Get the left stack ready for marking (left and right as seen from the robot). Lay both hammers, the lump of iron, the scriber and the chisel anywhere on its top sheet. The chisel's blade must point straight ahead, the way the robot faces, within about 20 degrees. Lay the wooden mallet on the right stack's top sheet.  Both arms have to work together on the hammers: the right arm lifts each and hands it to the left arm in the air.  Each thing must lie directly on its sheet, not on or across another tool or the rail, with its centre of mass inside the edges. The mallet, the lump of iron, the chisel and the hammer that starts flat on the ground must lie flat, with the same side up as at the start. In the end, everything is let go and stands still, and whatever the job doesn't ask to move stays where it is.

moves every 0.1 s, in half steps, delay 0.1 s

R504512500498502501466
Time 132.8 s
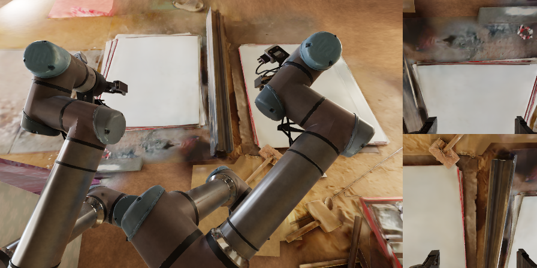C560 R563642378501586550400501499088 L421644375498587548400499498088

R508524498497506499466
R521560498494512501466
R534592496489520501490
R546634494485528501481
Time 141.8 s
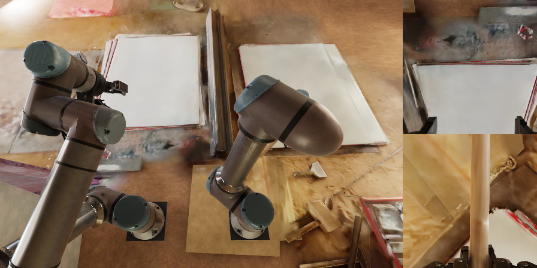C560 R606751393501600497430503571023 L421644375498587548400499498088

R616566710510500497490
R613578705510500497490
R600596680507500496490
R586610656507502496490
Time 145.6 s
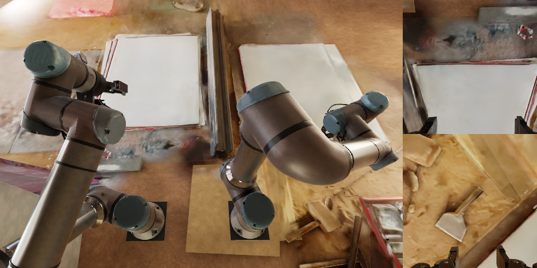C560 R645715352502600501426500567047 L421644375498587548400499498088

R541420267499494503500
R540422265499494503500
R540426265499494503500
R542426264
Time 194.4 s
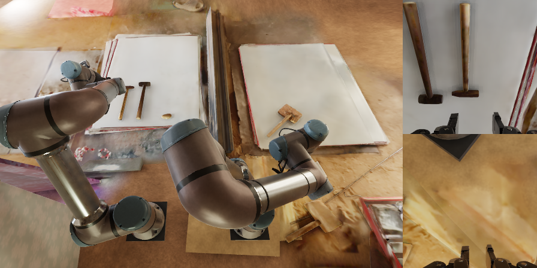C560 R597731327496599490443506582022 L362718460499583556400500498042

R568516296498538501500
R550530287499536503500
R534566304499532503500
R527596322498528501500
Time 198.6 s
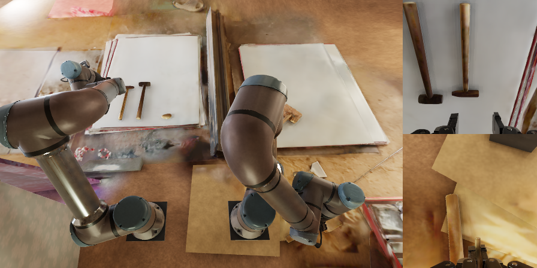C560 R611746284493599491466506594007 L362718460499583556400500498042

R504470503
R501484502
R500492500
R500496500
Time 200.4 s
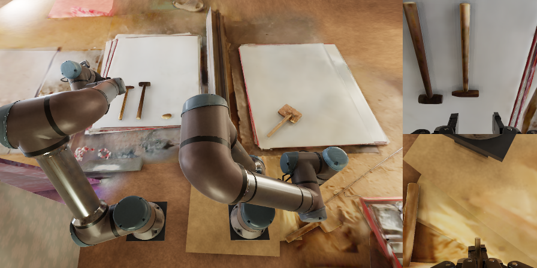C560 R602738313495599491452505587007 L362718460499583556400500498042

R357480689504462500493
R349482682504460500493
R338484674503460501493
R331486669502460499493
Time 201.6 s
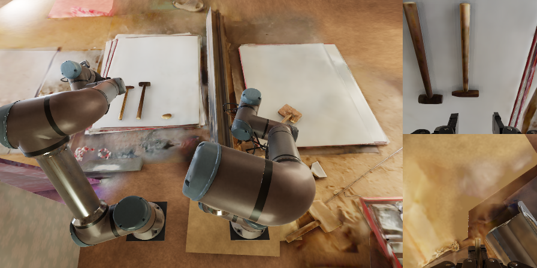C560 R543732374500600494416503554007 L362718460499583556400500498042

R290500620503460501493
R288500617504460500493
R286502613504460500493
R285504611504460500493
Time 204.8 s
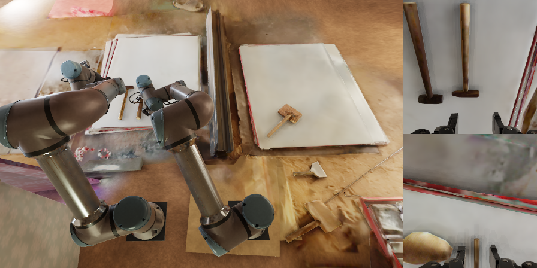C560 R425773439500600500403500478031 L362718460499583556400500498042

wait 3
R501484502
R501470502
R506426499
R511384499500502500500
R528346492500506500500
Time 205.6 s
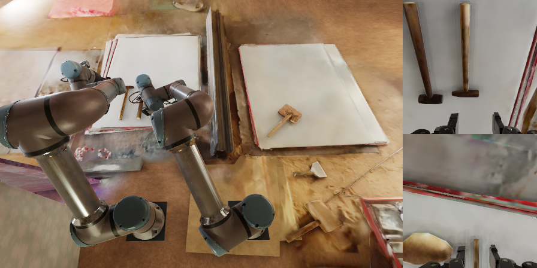C560 R425769438500600500402500478031 L362718460499583556400500498042

R545322483500510500500
R575320470500518500522
R599326460502522499522
R631348448501530497522
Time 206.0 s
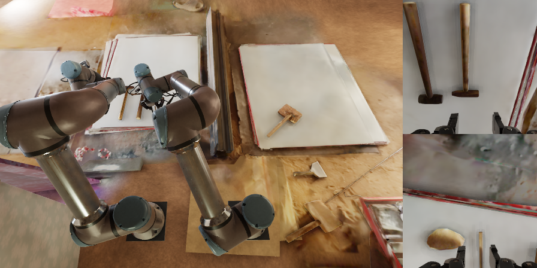C560 R431749436500600499402500483031 L362718460499583556400500498042

R655370438501534497521
R679400428499540498507
R695424419499544498500
R705450414499546498500
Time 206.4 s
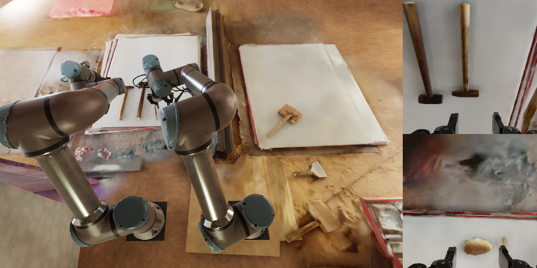C560 R447736429501600499400501495053 L362718460499583556400500498042

R712468410499548498500
R714482409498548496500
R716490408500548496500
R718496407500548496500
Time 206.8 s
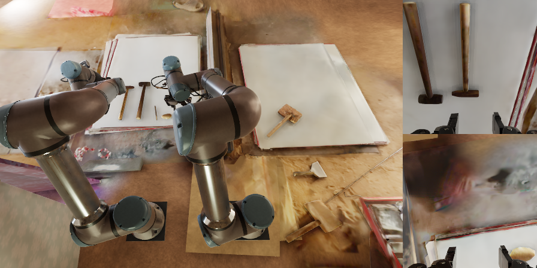C560 R472731419501600498401502515052 L362718460499583556400500498042

R718500407501548497500
R718502407499550498500
R718504407499550498500
R716506408499550498500
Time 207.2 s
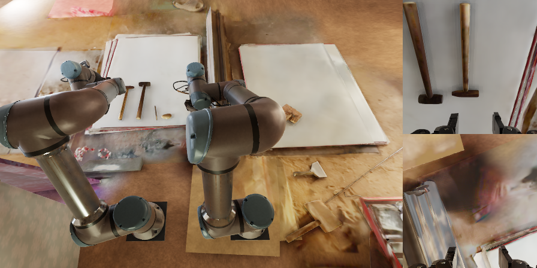C560 R498731408502600497406503534052 L362718460499583556400500498042

R716508408499550498500
R716508408499548498500
R716508408499548498500
R716510408497548499500
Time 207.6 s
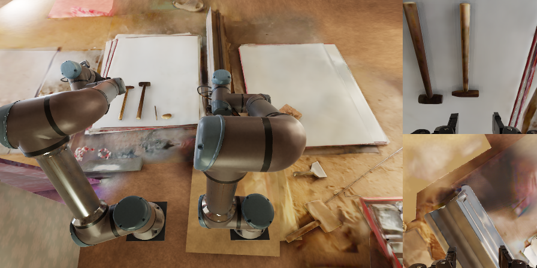C560 R528732396502600496417504555052 L362718460499583556400500498042

R715510406497548499500
R715512406497548499500
R715512406496548497500
R715512406496548497500
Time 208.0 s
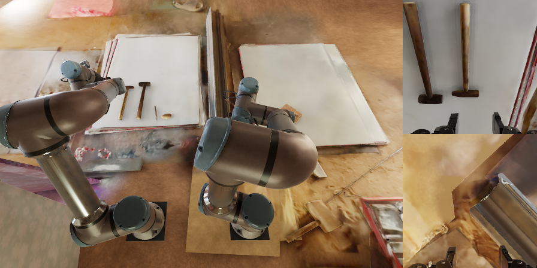C560 R554734385501600494430505571052 L362718460499583556400500498042

R715514406496548497500
R715516406497548499500
R717518405499548498500
R717522405499548498500
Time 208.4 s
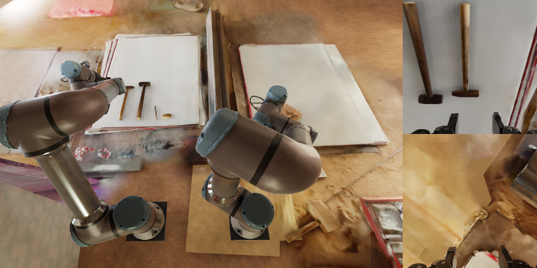C560 R579736374500600493445506584052 L362718460499583556400500498042

R717526405497548499500
R714534405497548499500
R712542406497548499500
R712554408497548499500
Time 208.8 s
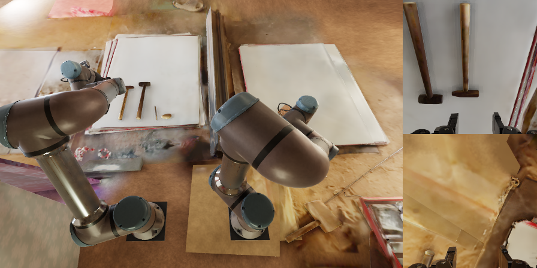C560 R605739363499600492463507593052 L362718460499583556400500498042

R709564407497548499500
R695584415497544499500
R681600419498540501500
R648618434498532501500
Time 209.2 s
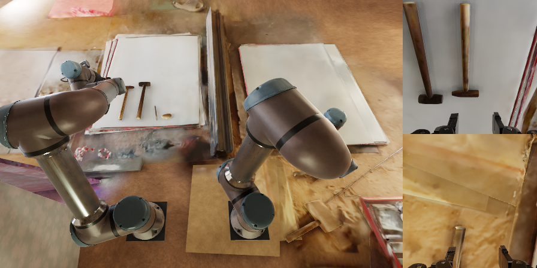C560 R627746354498600491480508598052 L362718460499583556400500498042

R617630448498526501500
R578618464498518501500
R549600477499510498500
R527568486499506498500
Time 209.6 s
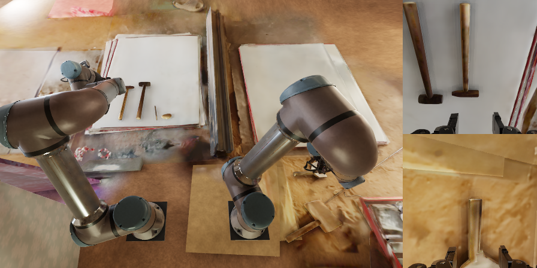C560 R642761348496600491491509599052 L362718460499583556400500498042

R514542493
R509522495
R504512495
R503504496
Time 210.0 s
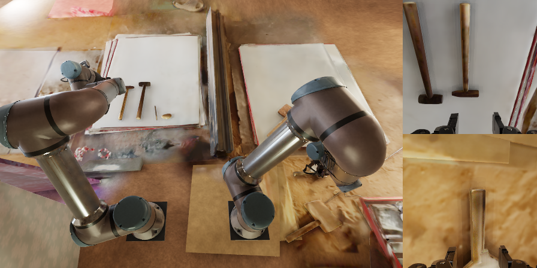C560 R644767347497600491493509599052 L362718460499583556400500498042

hold
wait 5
R494514501
R489528501
R488548502501498502500
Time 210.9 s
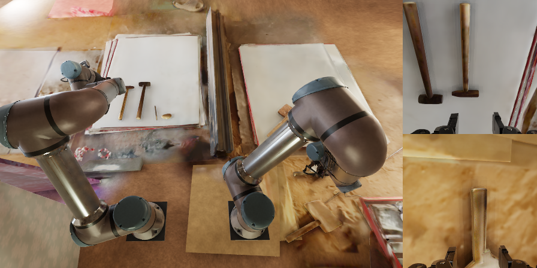C560 R644768346497600491493509599052 L362718460499583556400500498042

R487562500
R489562501
R492558502
R496542502501500502478
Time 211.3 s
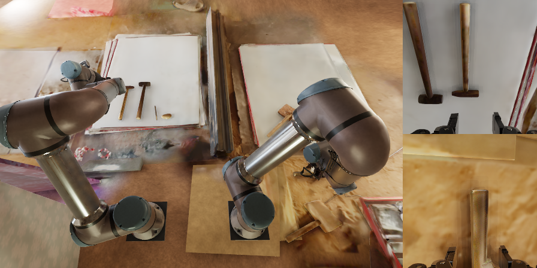C560 R643774346496600491493509599052 L362718460499583556400500498042

R496528502500500500478
R498516501500500500472
R499510503500500500472
R499504503500500500480
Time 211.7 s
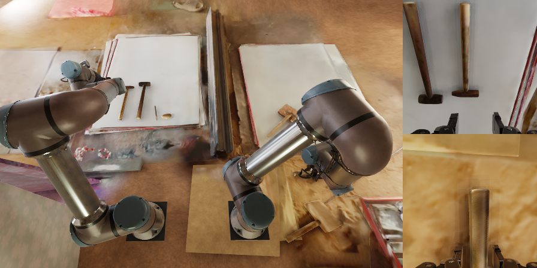C560 R642778346496600491493509599030 L362718460499583556400500498042

R498502501500500500488
R498500501500500500475
R498500501500500500475
R498486501500500500475
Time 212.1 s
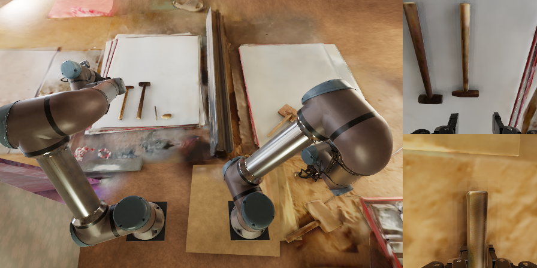C560 R642778346496600491493509599025 L362718460499583556400500498042

R498472501
R498430501500500500478
R503390501500500500478
R503358501500500500478
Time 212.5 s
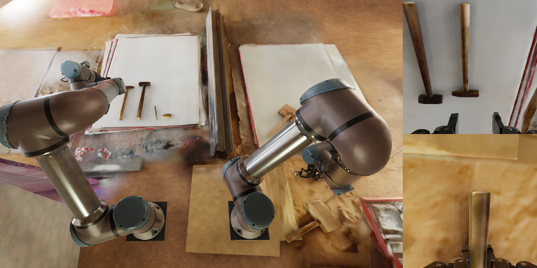C560 R642774346496599491493509599022 L362718460499583556400500498042

R503336501
R503352501
R501376502
R501414502
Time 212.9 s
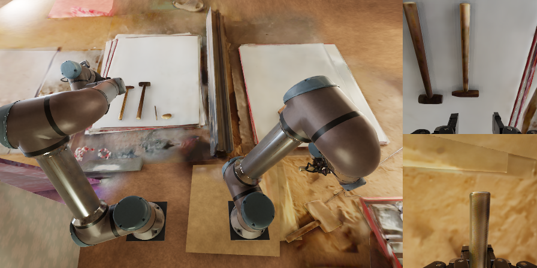C560 R642758346496599490493509599022 L362718460499583556400500498042

R501446502
R501470502
R501484502
R503490501
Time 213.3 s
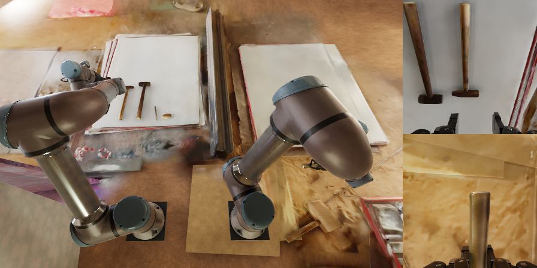C560 R642751346495599490493509599022 L362718460499583556400500498042

R503494501
hold
hold
hold
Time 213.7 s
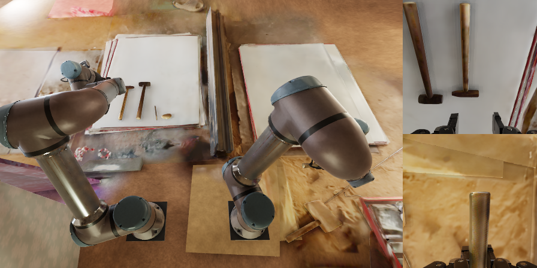C560 R642750346496599491493509599022 L362718460499583556400500498042

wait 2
R488500506500498500490
R476498515500494500490
R440490536500486500490
R409484554502480499490
R371476578503472501490
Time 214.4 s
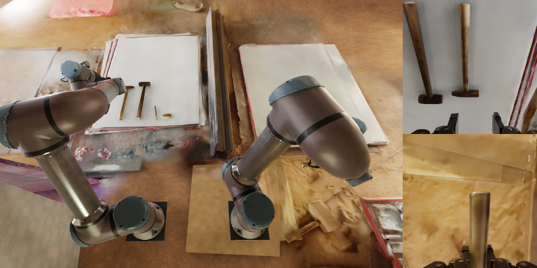C560 R640749348496599491490509599022 L362718460499583556400500498042

R342472595503466501490
R322468608503462501490
R309466615503458501490
R302466618503458501490
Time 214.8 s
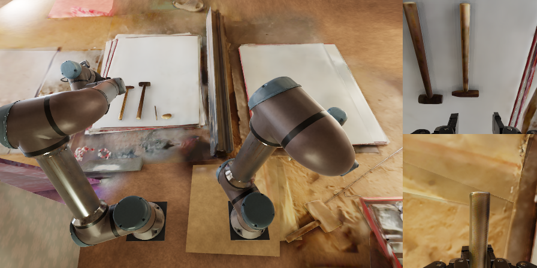C560 R623746359498600491477508597022 L362718460499583556400500498042

R300464618503456501490
R298464618503456501490
R298464618503456501490
R299464620503456501490
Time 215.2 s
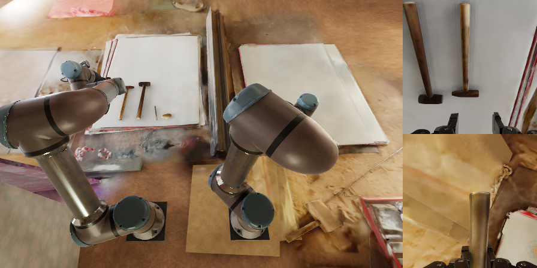C560 R599742374499600492460507591022 L362718460499583556400500498042

R299464620503456501490
R299466620503458501490
R298466618501458502490
R298468618501458502490
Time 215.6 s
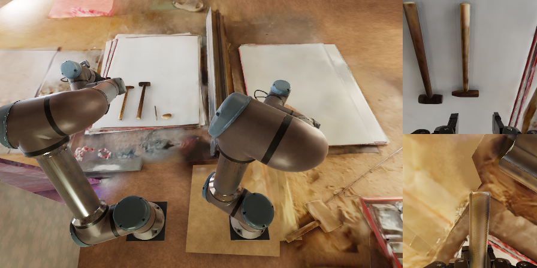C560 R576737389501600493444506582022 L362718460499583556400500498042

R298468618502456504490
R296468619502456504490
R296468619502456504490
R296470619501456502490
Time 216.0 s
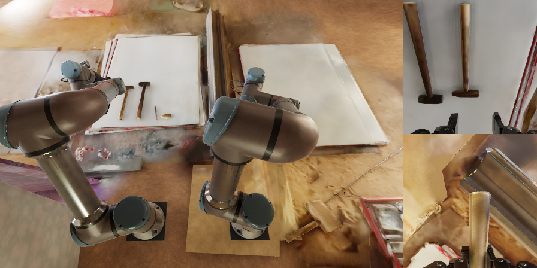C560 R549733405501600494428504569022 L362718460499583556400500498042

R296470619501456502490
R296472619501456502490
R296474619501456502490
R296476619501456502490
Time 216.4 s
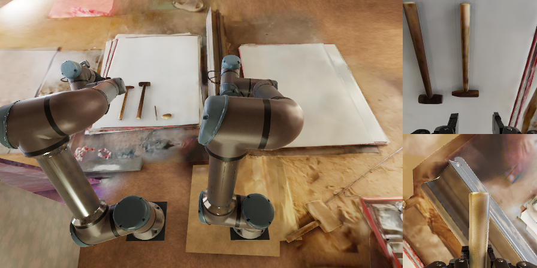C560 R528729419501600495418504557022 L362718460499583556400500498042

R296478619502456504490
R298482618502456504490
R300486618502456504490
R309508610501458502490
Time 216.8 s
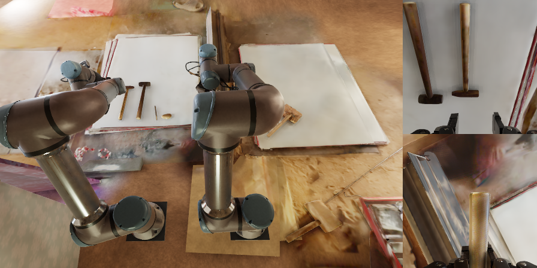C560 R501726435501600497408502539022 L362718460499583556400500498042

R320530605501460502490
R340574592501466502490
R357610581501470502490
R385654564499476503490
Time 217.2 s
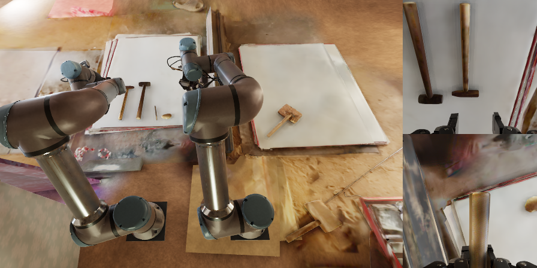C560 R480731448501600497403501524022 L362718460499583556400500498042

R408688552501480502490
R435700536498486501490
R456702523500490500490
R472672512500494500490
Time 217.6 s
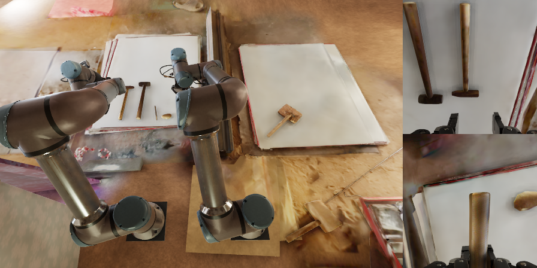C560 R471749454500600497401501517022 L362718460499583556400500498042

R483640507
R490604503
R496578500
R499552498
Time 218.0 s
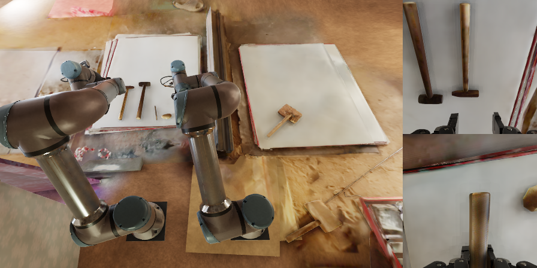C560 R468767455500600498401501515022 L362718460499583556400500498042

R499534498
R501520497498500501524
R501510497498500501524
R501506497498500501524
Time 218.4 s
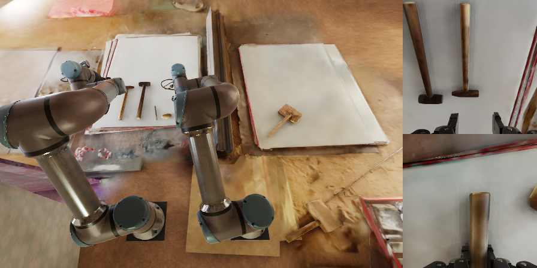C560 R468772455500600498401501515022 L362718460499583556400500498042

R499504498500500500524
R501502497500500500516
hold
hold
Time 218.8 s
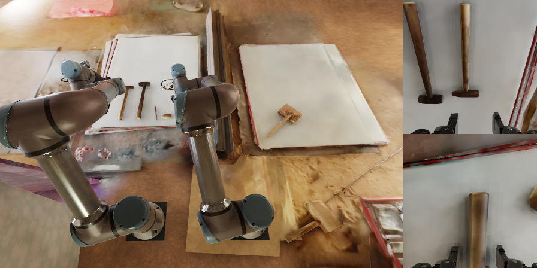C560 R468772455500600498401500515046 L362718460499583556400500498042

hold
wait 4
R499482503
R499468503
R498422501502498499500
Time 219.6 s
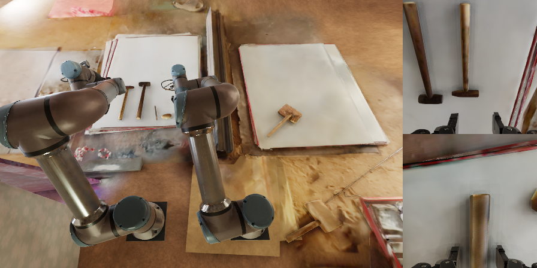C560 R468772455500600497401501514046 L362718460499583556400500498042

R496378502
R492332497511494499500
R487296496515490499500
R479276490524486499500
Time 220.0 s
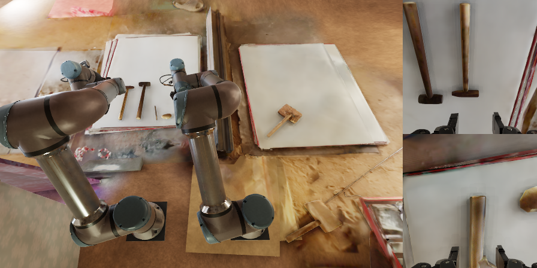C560 R468757455501600500401501513046 L362718460499583556400500498042

R475266486530482498500
R471276483538480499500
R470290482540478499500
R474332484536480499500
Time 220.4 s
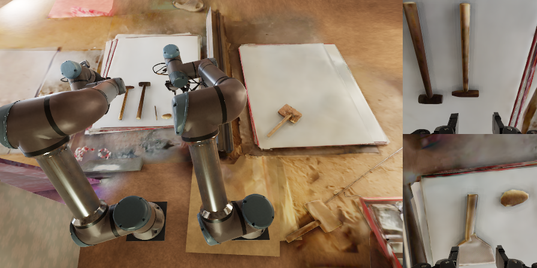C560 R465733454501599511400500507046 L362718460499583556400500498042

R477370487530484500500
R484416490521488501500
R490450494513492500500
R494472497507496501500
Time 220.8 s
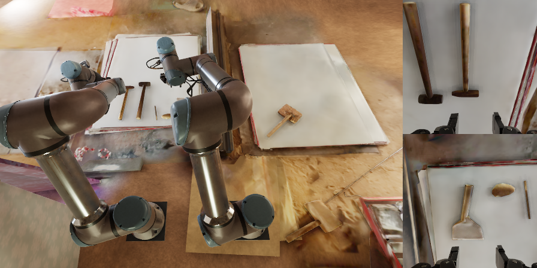C560 R462716452500597523400500500046 L362718460499583556400500498042

R496486497
R497492499
R497494499
hold
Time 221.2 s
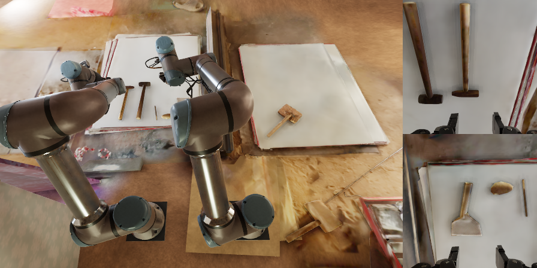C560 R462714452499597526400500499046 L362718460499583556400500498042

hold
hold
hold
hold
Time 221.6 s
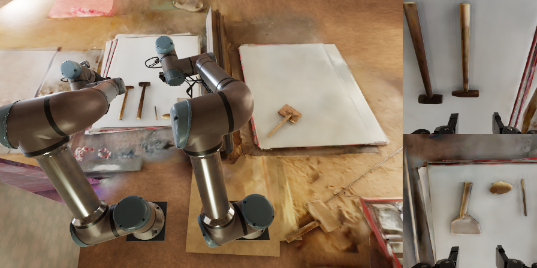C560 R462713452499597526400499498046 L362718460499583556400500498042

hold
hold
hold
hold
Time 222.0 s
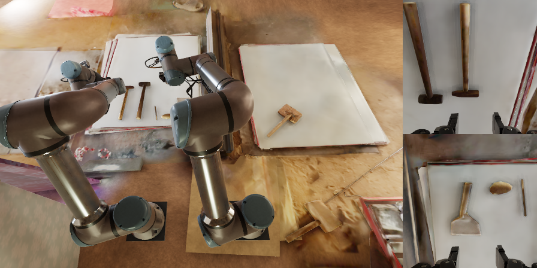C560 R462713452499597526400499498046 L362718460499583556400500498042

hold
hold
hold
hold
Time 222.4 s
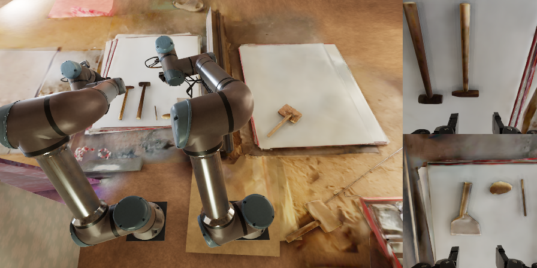C560 R462713452499597526400499498046 L362718460499583556400500498042

hold
hold
